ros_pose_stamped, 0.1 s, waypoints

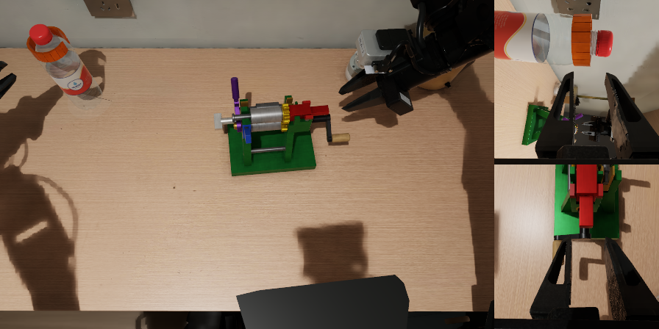R 395 -141 173, 2 71 -71, 100 -2 0, 26. L 491 398 191, 76 -63 -15, 11 -9 99, 26. Camera 100 56 683, 37 -4 -93, -12 -99 0
right_pose: {position: {x: 0.3952, y: -0.1407, z: 0.1729}, orientation: {x: -0.660, y: -0.647, z: -0.274, w: 0.266}}
right_gripper: {position: 0.0258}
left_pose: {position: {x: 0.4914, y: 0.3978, z: 0.1911}, orientation: {x: 0.684, y: 0.324, z: 0.278, w: 0.592}}
left_gripper: {position: 0.0261}

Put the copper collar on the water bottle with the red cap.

finished: true
